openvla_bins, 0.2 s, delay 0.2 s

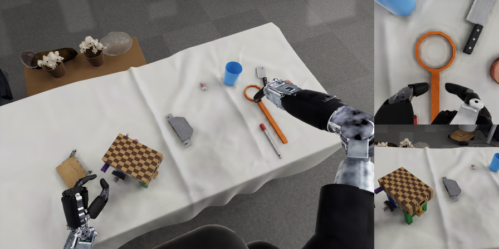R 278 -95 867, -9 29 95, 92 -34 19, 25, tips 27 18 143, 16 65 141, 2 26 75, -14 30 76, -32 34 79. L -247 150 670, 42 -82 40, -63 -58 -52, 16, tips -16 28 139, -5 69 135, 6 33 70, 22 35 69, 39 39 70. Camera 764, 1 -45 -89

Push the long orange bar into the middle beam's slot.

128 132 137 128 129 128 84 128 128 128 128 128 128 128 128 128 128 128 128 128 128 128 128 128 128 128 128 128 57 128 128 128 128 128 128 128 128 128 128 128 128 128 128 128
